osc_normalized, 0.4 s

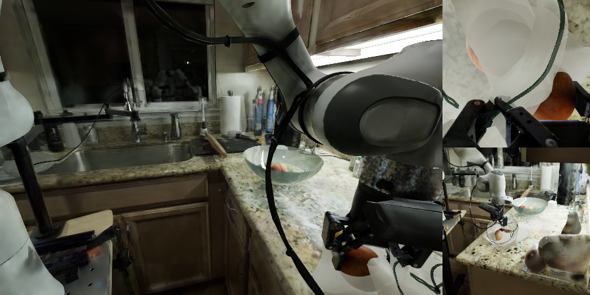R 532 -265 47, -2 3 -100, -71 70 3, 69. Camera 208 -344 350, 47 82 -31, 87 -50 -1

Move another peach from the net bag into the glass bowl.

[0.045, -0.022, 0.421, -0.033, -0.058, 0.005, -0.56]
